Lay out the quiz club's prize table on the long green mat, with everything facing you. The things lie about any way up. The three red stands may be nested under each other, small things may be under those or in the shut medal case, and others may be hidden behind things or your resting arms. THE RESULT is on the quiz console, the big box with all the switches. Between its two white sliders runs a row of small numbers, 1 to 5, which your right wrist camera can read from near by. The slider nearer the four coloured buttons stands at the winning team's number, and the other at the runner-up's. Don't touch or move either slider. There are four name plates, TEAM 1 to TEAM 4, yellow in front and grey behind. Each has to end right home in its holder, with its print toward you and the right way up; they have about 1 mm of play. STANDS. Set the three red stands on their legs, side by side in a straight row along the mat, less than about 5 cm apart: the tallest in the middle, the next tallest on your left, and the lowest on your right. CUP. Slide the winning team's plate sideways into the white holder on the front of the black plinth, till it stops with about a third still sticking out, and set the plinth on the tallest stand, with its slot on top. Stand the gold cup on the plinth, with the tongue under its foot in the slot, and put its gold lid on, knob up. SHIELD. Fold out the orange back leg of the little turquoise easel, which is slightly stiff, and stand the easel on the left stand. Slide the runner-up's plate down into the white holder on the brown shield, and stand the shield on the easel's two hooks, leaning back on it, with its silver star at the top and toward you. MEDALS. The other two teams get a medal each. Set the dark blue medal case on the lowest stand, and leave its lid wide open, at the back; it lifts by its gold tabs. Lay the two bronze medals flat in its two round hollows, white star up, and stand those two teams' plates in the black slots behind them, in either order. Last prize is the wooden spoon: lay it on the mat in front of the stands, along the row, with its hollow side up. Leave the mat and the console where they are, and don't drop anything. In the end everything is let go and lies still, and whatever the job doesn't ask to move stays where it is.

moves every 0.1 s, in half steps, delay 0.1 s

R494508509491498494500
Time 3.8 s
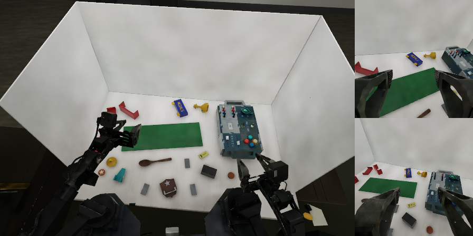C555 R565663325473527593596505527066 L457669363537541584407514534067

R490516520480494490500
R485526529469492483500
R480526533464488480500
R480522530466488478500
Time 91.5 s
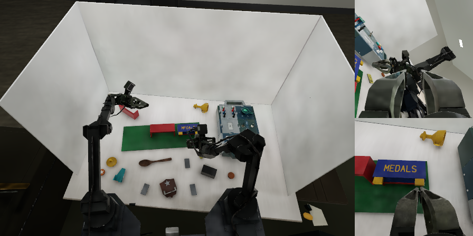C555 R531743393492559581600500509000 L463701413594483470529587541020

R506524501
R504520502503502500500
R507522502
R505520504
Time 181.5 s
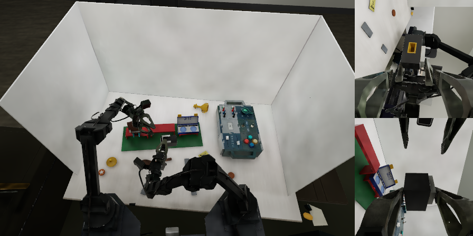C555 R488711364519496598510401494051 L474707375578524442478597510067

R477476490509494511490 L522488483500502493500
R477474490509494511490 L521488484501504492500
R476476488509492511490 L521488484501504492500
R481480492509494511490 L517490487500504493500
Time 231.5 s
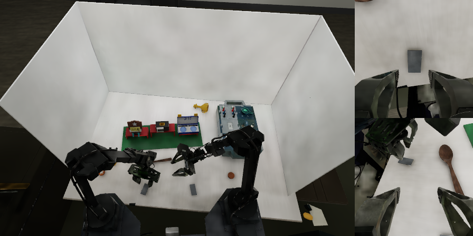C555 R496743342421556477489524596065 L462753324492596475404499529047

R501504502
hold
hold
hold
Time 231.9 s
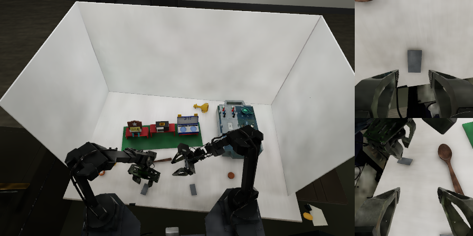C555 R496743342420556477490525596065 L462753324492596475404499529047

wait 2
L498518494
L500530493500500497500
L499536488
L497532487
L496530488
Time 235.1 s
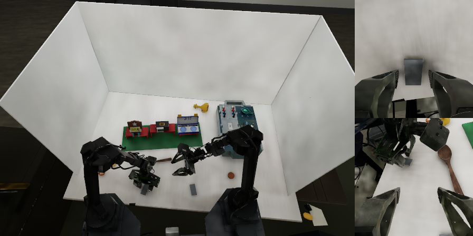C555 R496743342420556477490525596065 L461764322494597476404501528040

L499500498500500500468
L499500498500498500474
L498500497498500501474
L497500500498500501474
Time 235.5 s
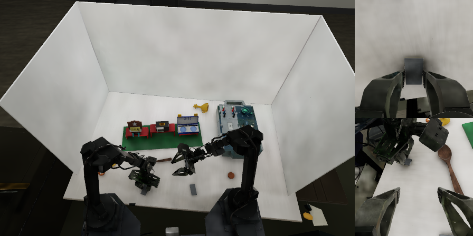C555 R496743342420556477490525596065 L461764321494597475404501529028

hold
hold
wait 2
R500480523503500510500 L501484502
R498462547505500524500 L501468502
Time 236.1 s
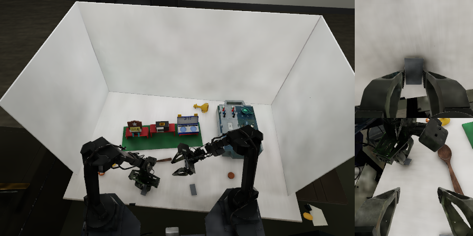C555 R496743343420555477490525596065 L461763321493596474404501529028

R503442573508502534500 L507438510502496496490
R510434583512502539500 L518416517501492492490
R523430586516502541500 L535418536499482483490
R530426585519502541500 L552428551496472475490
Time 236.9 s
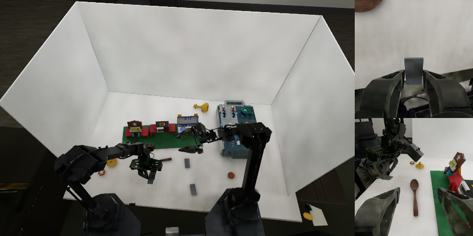C555 R504720368403519485484500599065 L472742331518594471403522509028

R547452545515502523500 L549428581506476462490
R523478520506502511500 L543432576507480467490
R504494505 L536436566507484470490
L530436565508484471490
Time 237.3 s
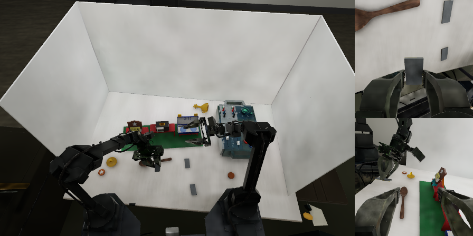C555 R511712375401507487487490599065 L479732342540588475409541496028

L525430569511484471490
L524428570512486470490
L518426569512486470490
L515422569515488471490
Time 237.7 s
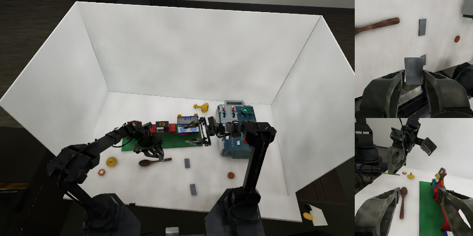C555 R511712375401507487486490599065 L483722352556581482417555490028

L512424569515488473490
L511440550513492480490
L507448542512494483490
L505448539512494483490
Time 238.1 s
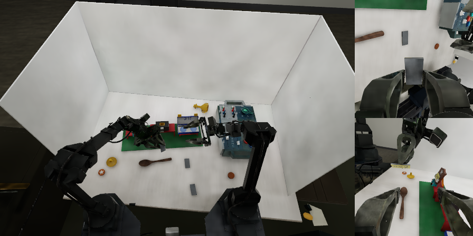C555 R511712376401507487487490599065 L485713360567574489425566488028

L502448539513494485490
L501454534512494486490
L500458530511496489490
L501464527510496490490
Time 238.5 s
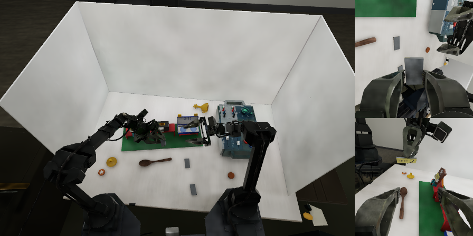C555 R511712376401507487487490599065 L485708364572569493431571488028

L501464524510498493490
L501466524510498493490
L501466524511498491490
L501466524511496491490
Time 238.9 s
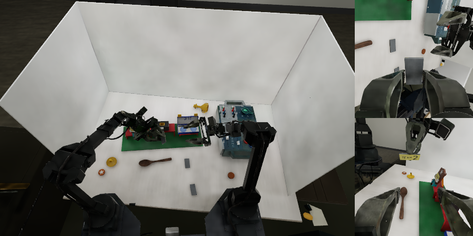C555 R511712376401507487487490599065 L486705366574567495433573489028

L499472521508496494490
L499476516508498497490
L501478514508500497490
L501478514508498497490
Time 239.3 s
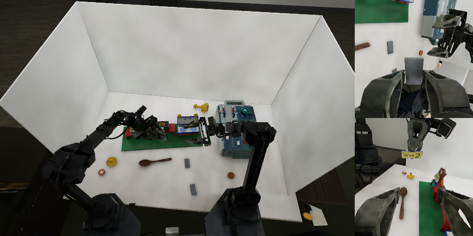C555 R511712376401507487487490599065 L486704367575565497435575489028

L500480513508498497490
L500482513508498497490
L500484510506500498490
L498492507
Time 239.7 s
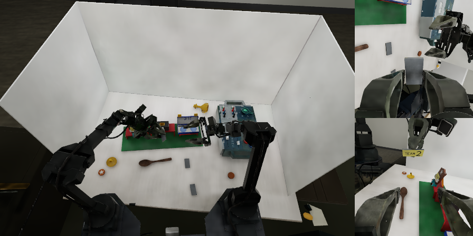C555 R511712376401507487487490599065 L486702368576565498435576490028

L498496504
hold
hold
hold
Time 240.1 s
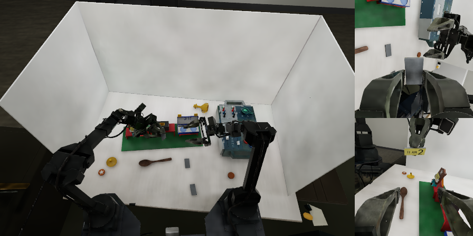C555 R511712376401507487487490599065 L485701369576565499436576491028

hold
R493472500496500501480 L495504504502510499490
R487444500492500503480 L490508507504522499490
R474438499482502509489 L486516511504530499490
R466448498473504513500 L483520513504534499490
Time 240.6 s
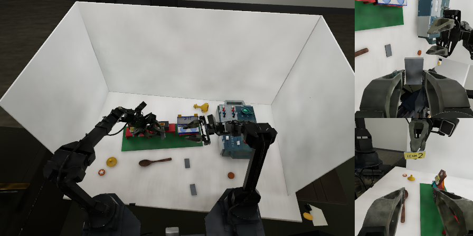C555 R510708376401505487487494599047 L485701370577564495436577499028

R460464498465504517500 L478520514506538498490
R460472498462504516500 L474520512505538496490
R462484496459504516500 L470522513504538495490
R464492495459504516500 L467522510504538495490
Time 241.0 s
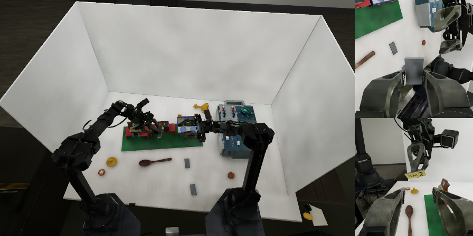C555 R503701376401494490489513599047 L481703373575563481439577518028

R465498494458502514500 L465522510502538493490
R466502496458502514500 L460522508501538492490
R469506496458504514500 L458522507501538489490
R470508498457504513500 L455520507501538489490
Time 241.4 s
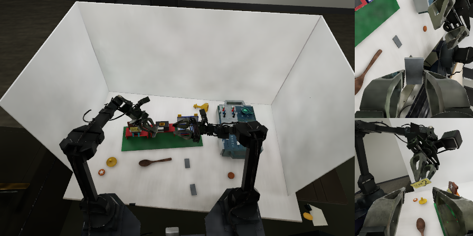C555 R496700376402482494488535593047 L475706375571561465450579535028

R470510498457502513500 L452520507500536487490
R472512496457502513500 L449520506499536486490
R472514496457502513500 L446520506498536484490
R472518496457504513500 L442518504497536482490
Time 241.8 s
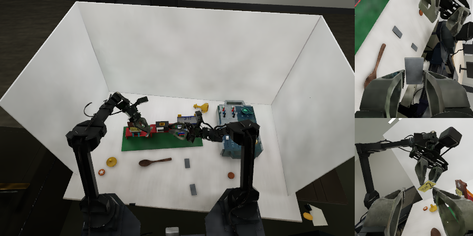C555 R491701377404473501486556582047 L466710376566556450466582547028

R470524498457504510500 L463512501497522490490
R470524498457502510500 L482506499498510497490
R468528497459502512500 L496504498
R464534500460504510500 L500502497
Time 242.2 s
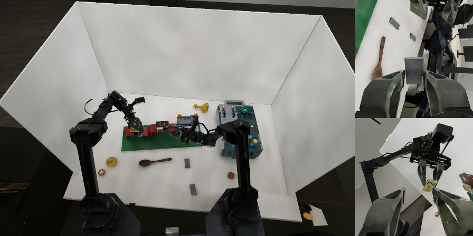C555 R485704377406467511482573565047 L460711377563552442477583550028

R462532499472502506500
R466528501484502502500 L502500496
R472520506492502503500 L502502496
R476516505
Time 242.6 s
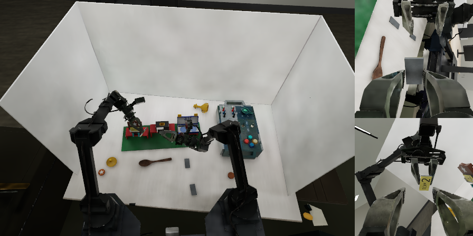C555 R479710377408466517479582553047 L460711377562552442477583550028

R480512503 L503502498
R483510501497500500500
R486508501
R486508501497498500500
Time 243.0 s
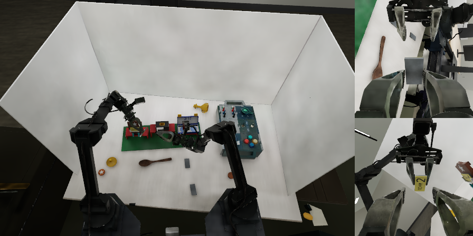C555 R475712378408466519479583551047 L460712377562552442477583550028

R486508501
R487506500
R492502499
R496502498
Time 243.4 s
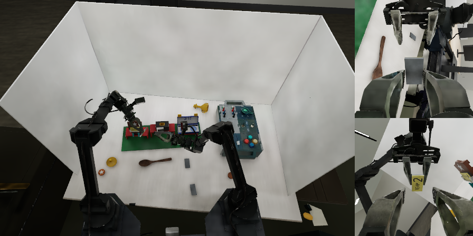C555 R473713378408466519479584550047 L460712377562552442477583550028

hold
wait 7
R482492503500500503500
R468488507501500504500
R466488506
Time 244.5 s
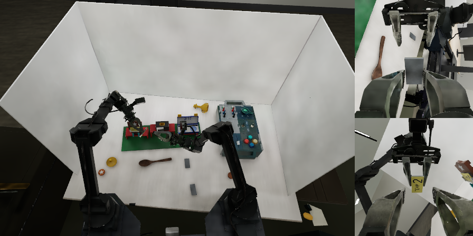C555 R472713379408465518478584550047 L460712377562552442477584550028

R471492505
R478492507
R480492507
R483492508
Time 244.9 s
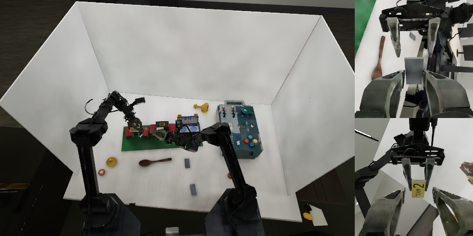C555 R466711379408464518477583550047 L460712377562552442477584550028

R488494504
R490494507
R489492506
R485490507
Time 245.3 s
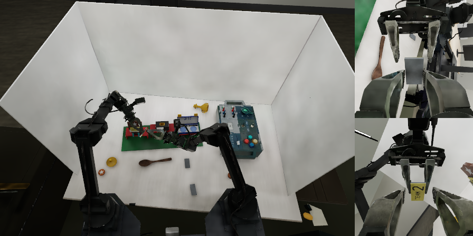C555 R464710380408464518477584550047 L460712377562552442477584550028

R488490504
R494492502
R499492506
R501492504
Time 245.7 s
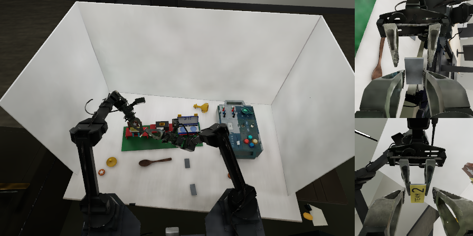C555 R462710380408464518477584550047 L460712377562552442477584550028

R501492504
R501494504
R502494503
R501494502
R501496502
R501496502
hold
R501496502
R501496502
R501496502
R501496502
R500496500
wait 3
R500500500501500502460
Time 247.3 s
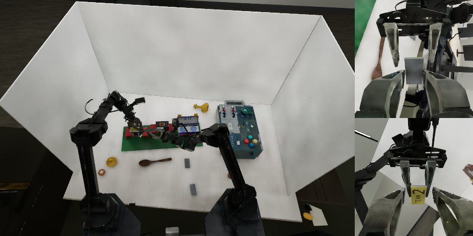C555 R462709380408464518477583550047 L460712377562552442477584550028

R500498500501500502460
R500502500500500500467
R500500500500500500474
R500498500501500502474
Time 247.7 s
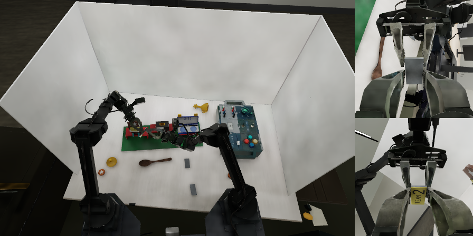C555 R462709380408464518477583550027 L460712377562552442477584550028

R499500498500500500474
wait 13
L499500498500500500516
L500500500499498498516
L502500499499500498514
R498502497
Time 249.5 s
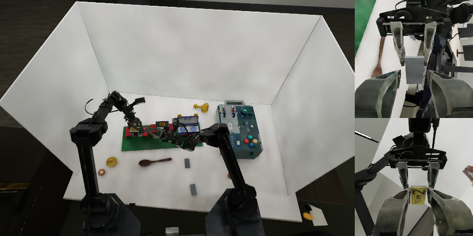C555 R462709381409463519477583550027 L460712377562552442477584550041

R498502497
R499502498
R499502498
L497498502
L492494506
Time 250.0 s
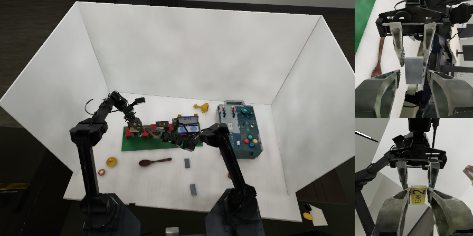C555 R462709381409464518477583550027 L460711377563551441477584549043

L485488517
L478482524
L464474535
L453466544
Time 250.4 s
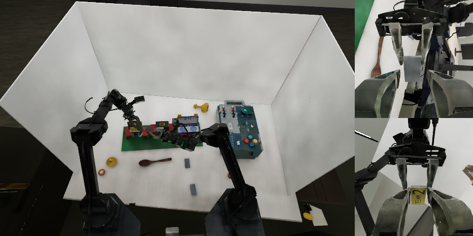C555 R462709381409464518477583550027 L458709378562551440478584549043

L464474532
L479486519
L493494510
L496498508
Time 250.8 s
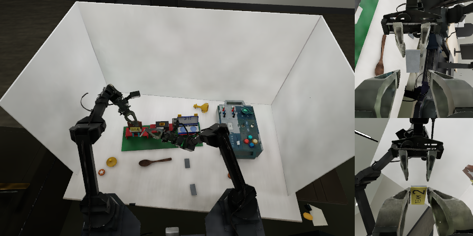C555 R462709381409464518477583550027 L454706382562551440478585549043

L498496507
L498496507
L497498502
L497500502
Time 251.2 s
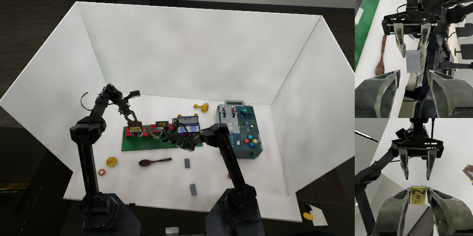C555 R462709381409464518477583550027 L454706383562551441478584549043

L497498502
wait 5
R510512507502510496490 L512512506511500504525
R519524515504520489490 L521522511520502507525
R530534520504530482490 L531532517533506510513
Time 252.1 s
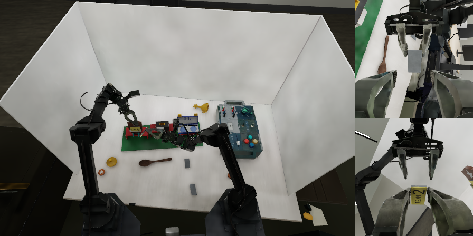C555 R463710381409465521480583552027 L453707384563554443476582551059

R538538524506536478490 L539530518539510511500
R545540523505538476490 L542528518540512512500
R550546522503536475490 L539526521540512512500
R552548518502534470490 L534522522540514512500
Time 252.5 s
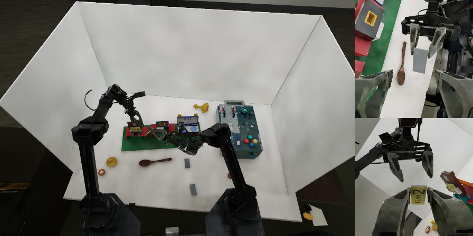C555 R469716385411475538502582558027 L459714389557568454473568568066

R556548517502534470490 L530520522540514512500
R561548514503534468490 L528518524541516511500
R564552511502532466490 L528514524540516512500
R566554504500530464490 L528512527540516512500
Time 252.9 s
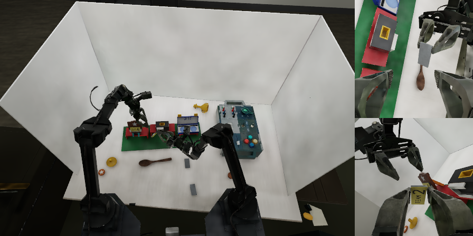C555 R477724387417490554528577557027 L463719394549581468475548584066

R571554504499530466490 L529510525540518512500
R574554498498528464490 L529508528541518511500
R578554496498526461490 L529508528540518510500
R577550492496522462490 L529508525536518510500
